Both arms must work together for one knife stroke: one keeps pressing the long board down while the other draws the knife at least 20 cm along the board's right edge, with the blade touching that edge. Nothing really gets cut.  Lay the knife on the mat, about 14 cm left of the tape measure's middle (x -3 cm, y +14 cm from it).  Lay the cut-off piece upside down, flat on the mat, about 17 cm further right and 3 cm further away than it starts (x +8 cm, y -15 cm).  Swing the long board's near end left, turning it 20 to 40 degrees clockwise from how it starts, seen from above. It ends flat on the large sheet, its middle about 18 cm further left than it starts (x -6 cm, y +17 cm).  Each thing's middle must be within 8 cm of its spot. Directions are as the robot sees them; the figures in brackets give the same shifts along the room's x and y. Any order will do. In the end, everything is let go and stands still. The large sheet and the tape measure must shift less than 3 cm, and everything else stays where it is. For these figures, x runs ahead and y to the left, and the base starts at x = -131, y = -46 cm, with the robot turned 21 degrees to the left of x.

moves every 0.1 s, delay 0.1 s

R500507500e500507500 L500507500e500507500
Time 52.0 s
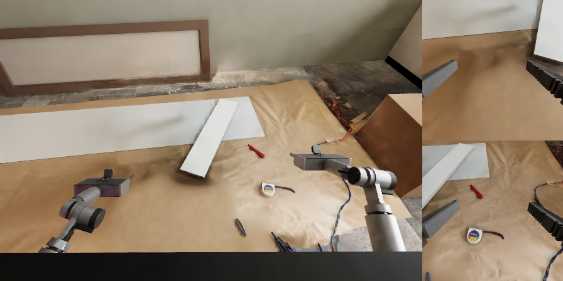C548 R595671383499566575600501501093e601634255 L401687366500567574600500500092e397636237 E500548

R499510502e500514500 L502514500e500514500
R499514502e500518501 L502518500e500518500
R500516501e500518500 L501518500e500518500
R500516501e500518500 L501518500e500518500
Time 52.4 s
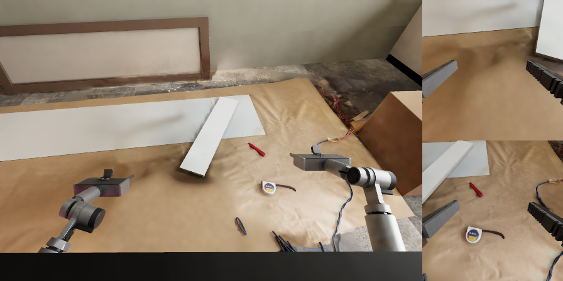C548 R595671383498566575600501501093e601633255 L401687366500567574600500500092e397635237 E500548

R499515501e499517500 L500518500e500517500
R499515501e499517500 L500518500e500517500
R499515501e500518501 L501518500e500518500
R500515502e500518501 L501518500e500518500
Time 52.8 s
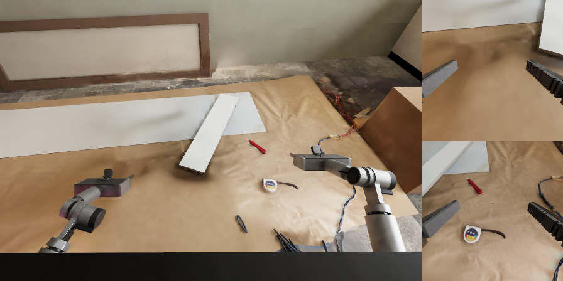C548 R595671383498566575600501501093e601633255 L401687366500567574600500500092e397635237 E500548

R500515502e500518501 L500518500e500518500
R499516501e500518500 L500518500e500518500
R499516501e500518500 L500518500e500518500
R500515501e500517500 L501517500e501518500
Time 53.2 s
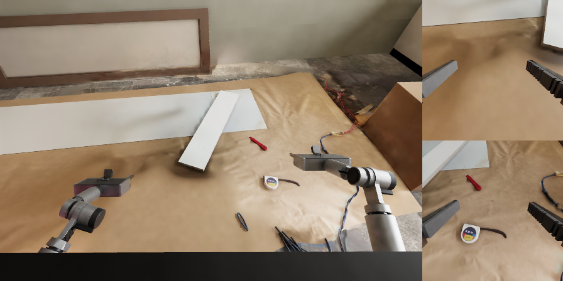C548 R595671383498566575600501501093e601633255 L401687366500567574600500500092e397635237 E500548

R500515501e500517500 L501517500e501518500
R499515501e499518500 L500518500e500518500
R499510502e499512501 L500512500e500512500
R499504501e500506500 L501506500e500506500
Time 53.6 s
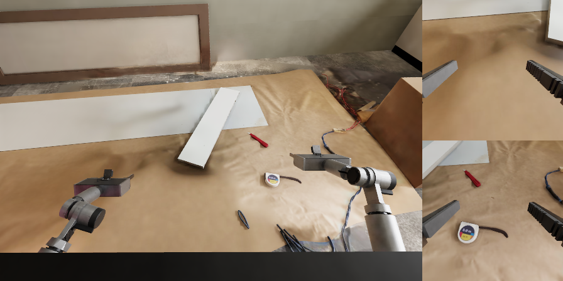C548 R595672383498567574600501501093e601632255 L401687366500567574600500500092e397635237 E500548

R500500501e500503500 L501503500e500503500
R500500501e500504501 L500503500e500504500
R499500501e500505501 L500503500e500505500
R499501501e500506501 L500502500e499506500
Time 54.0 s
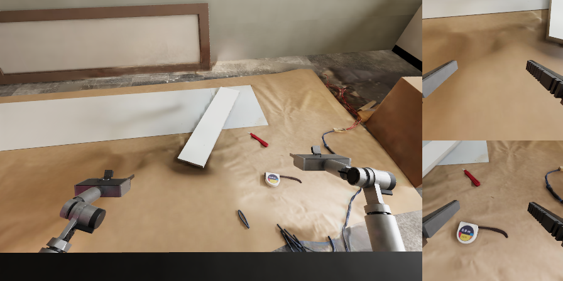C548 R595671383499567575600501501093e601632255 L401688366500567574600500500092e397635237 E500548

R500502502e500504501 L500504500e500505500
R500500502e500503501 L501503500e500503500
R500500501e500504501 L501503500e500504500
R499500501e500505501 L500503500e500505500
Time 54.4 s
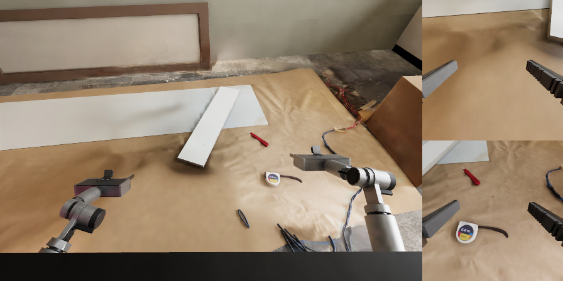C548 R595672383499566575600501501093e601633255 L401688366500567574600500500092e397636237 E500548

R499500502e500506501 L500502500e500506500
R500502501e500505501 L501503500e500505500
R499500501e500504500 L501503500e500504500
R499500501e500504501 L500503500e500505500
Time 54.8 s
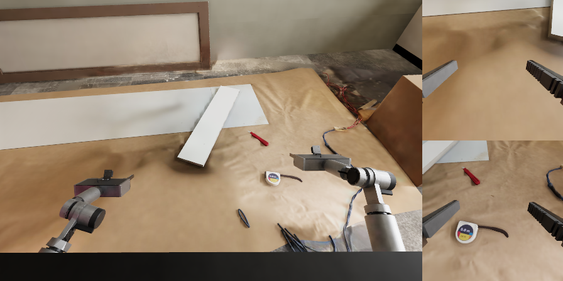C548 R595672383499566575600501501093e601633255 L401688366500567574600500500092e397635237 E500548

R500500501e500505501 L500503500e500506500
R500502501e500504501 L501504500e500504500
R499501502e499503501 L501503500e500503500
R499500502e499504501 L500503500e500504500
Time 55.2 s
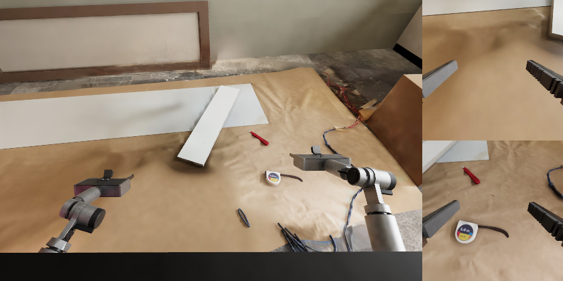C548 R595672383499566575600501501093e601633255 L401688366500567574600500500092e397635237 E500548

Re500504501 Le500504500
R500498501e501504501 Le499504500
R500498501e500504501 Le499504500
R499498501e500504501 Le500504500
R499498501e500504501 Le500504500
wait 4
B504503499
B509505498
B513507497
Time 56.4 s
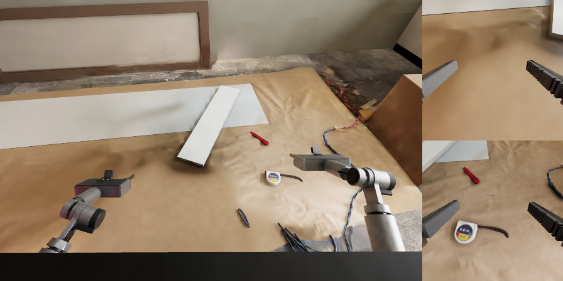C548 R595672383499566575600501501093e600633255 L401688366500567574600500500092e397635237 E500548

B516509497
B516509497
B516510496
B516509496
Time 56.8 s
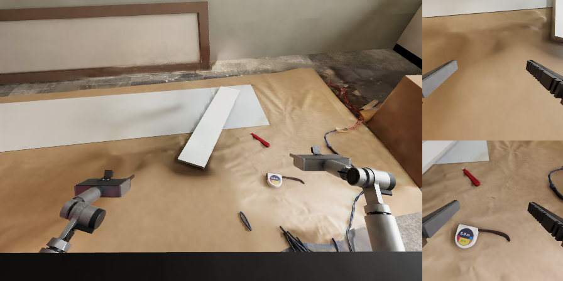C548 R595672383499566575600501501093e601633255 L401688366500567574600500500092e397635237 E500548

B517510496
B517509496
B517510496
B517509496
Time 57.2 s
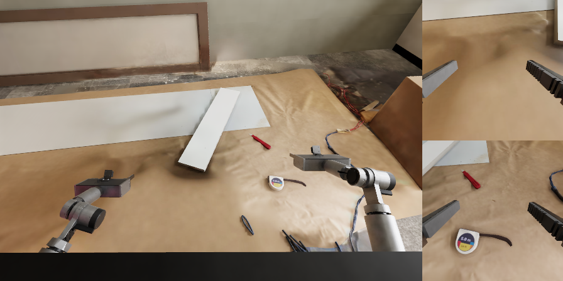C548 R595672383499566575600501501093e601633255 L401688366500567574600500500092e397635237 E500548

B516510496
B516509497
B516509497
B516509496
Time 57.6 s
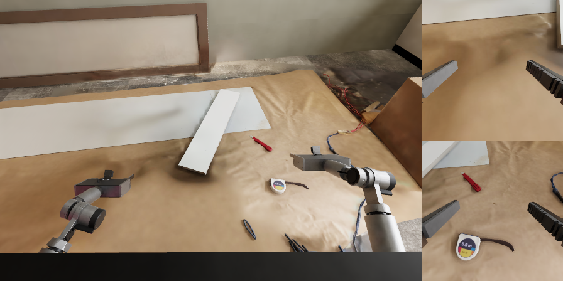C548 R595672383499566575600501501093e601633255 L401688366500567574600500500092e397635237 E500548

B516509496
B516510496
B517510496
B517510496
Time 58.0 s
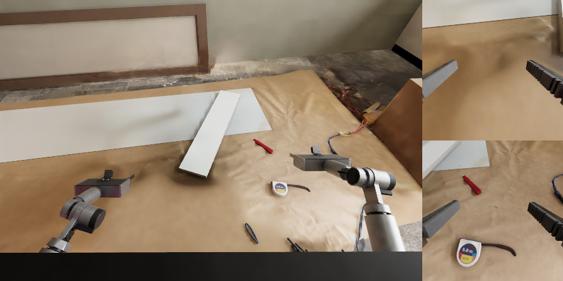C548 R595672383499566575600501501093e601633255 L401688366500567574600500500092e397635237 E500548

B517509496
B517509496
B516509496
B516510497
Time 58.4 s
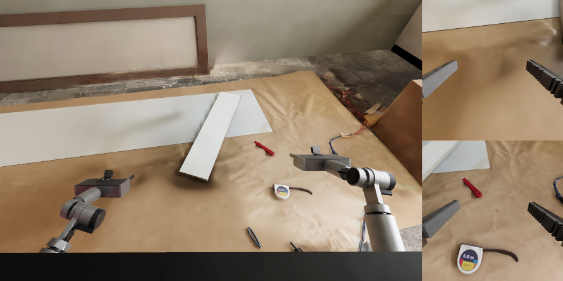C548 R595672383499566575600501501093e600633255 L401688366500567574600500500092e397635237 E500548

B516510497
B516510496
B517509496
B517509496
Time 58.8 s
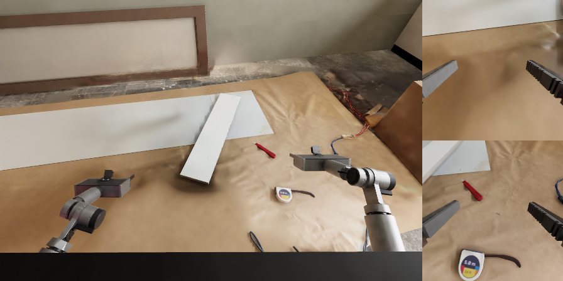C548 R595672383499566575600501501093e601633255 L401688366500567574600500500092e397635237 E500548

B517509496
B516509496
B516510496
B516510496
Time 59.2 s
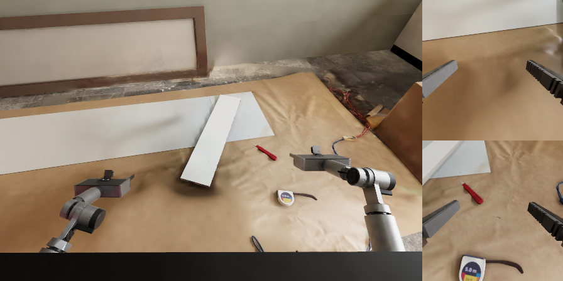C548 R595672383499566575600501501093e601633255 L401688366500567574600500500092e397635237 E500548

B516510496
B516509496
B516509497
B517509497
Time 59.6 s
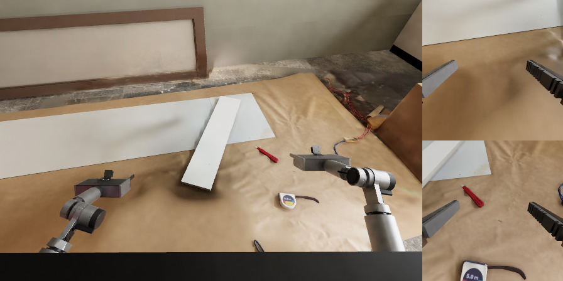C548 R595672383499566575600501501093e601633255 L401688366500567574600500500092e397635237 E500548

B517509496
B517510496
B516510496
B516510496
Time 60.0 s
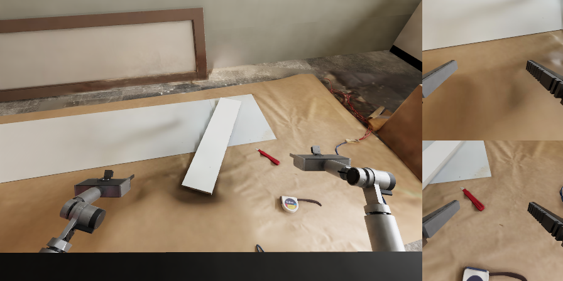C548 R595672383499566575600501501093e601633255 L401688366500567574600500500092e397635237 E500548

B516509496
B516509496
B517509496
B517509496
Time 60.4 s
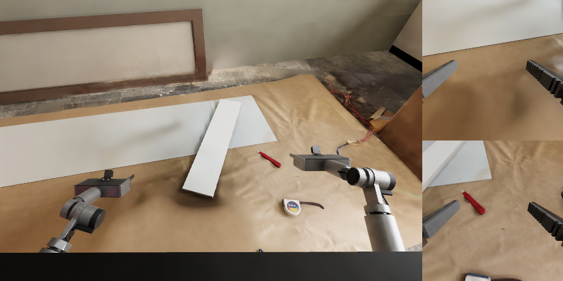C548 R595672383499566575600501501093e601633255 L401688366500567574600500500092e397635237 E500548

B517510497
B516510496
B516510496
B516509496
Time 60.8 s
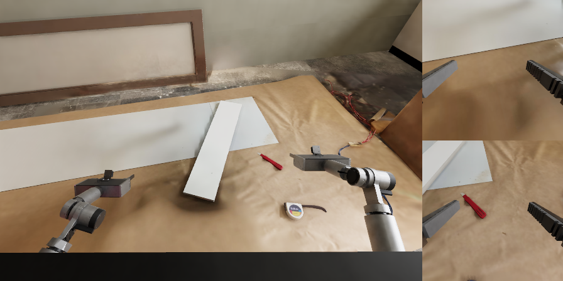C548 R595672383499566575600501501093e601633255 L401688366500567574600500500092e397635237 E500548

B516509496
B516509496
B516510497
B517510497
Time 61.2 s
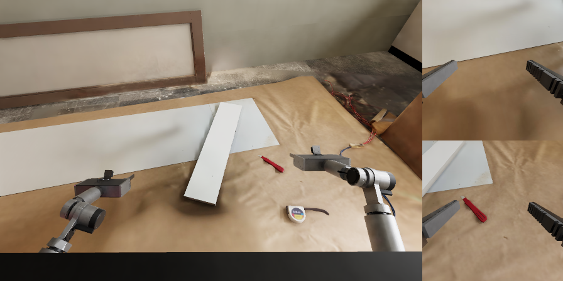C548 R595672383499566575600501501093e601633255 L401688366500567574600500500092e397635237 E500548

B517510496
B517509496
B516509496
B516509496
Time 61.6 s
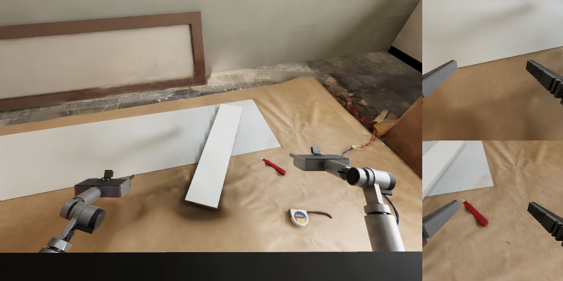C548 R595672383499566575600501501093e601633255 L401688366500567574600500500092e397635237 E500548

B516509496
B516510496
B517510496
B517510496
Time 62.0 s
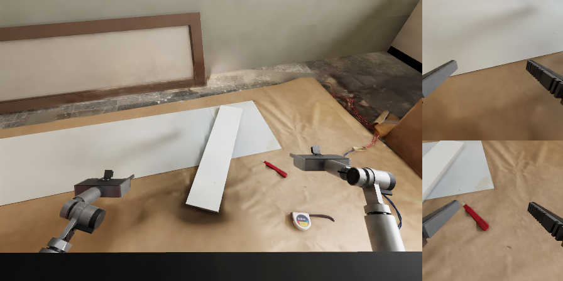C548 R595672383499566575600501501093e601633255 L401688366500567574600500500092e397635237 E500548

B517509496
B516509496
B516509497
B516510497
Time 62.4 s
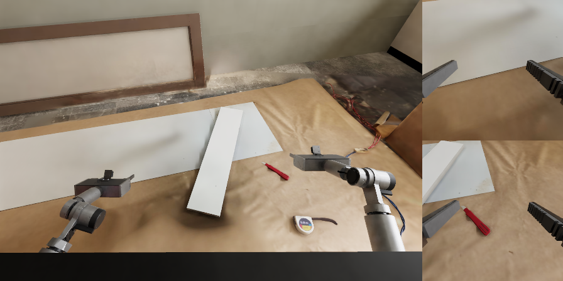C548 R595672383499566575600501501093e601633255 L401688366500567574600500500092e397635237 E500548

B516510496
B516510496
B516509496
B516509496
